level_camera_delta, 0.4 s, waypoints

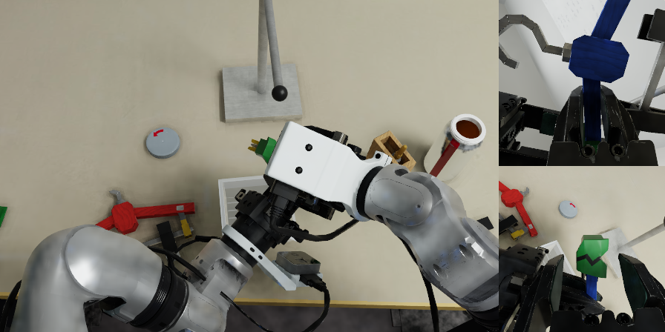R 35 479 261, -66 49 57, 39 -43 81, 48. L 68 519 269, 64 -18 74, -45 70 56, 14. Camera 670, 0 89 46, 100 0 0

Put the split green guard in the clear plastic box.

R496504505501501500452 L500500500500500500486
